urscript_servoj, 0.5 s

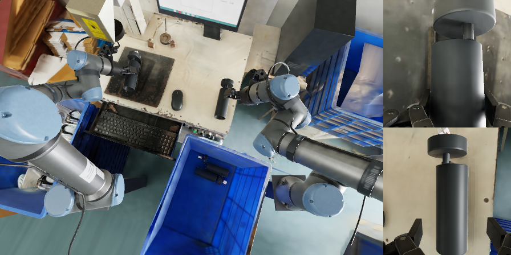R joints -42 -92 -131 -22 91 61, 429 -191 117, 26 31 -91, -19 -91 -37, 77. L joints -80 -115 -118 -19 64 6, 617 327 36, 35 -38 -86, -9 -92 37, 61. Camera 102 1 868, 24 0 -97, 0 -100 0
servoj([-0.7413, -1.6062, -2.2939, -0.3882, 1.5883, 1.0704]) # right
rq_move(31) # right
servoj([-1.4037, -2.0103, -2.0590, -0.3277, 1.1212, 0.1038]) # left
rq_move(76) # left

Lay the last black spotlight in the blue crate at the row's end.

servoj([-0.7509, -1.6753, -2.2879, -0.3311, 1.5966, 1.0862]) # right
rq_move(30) # right
rq_move(194) # left
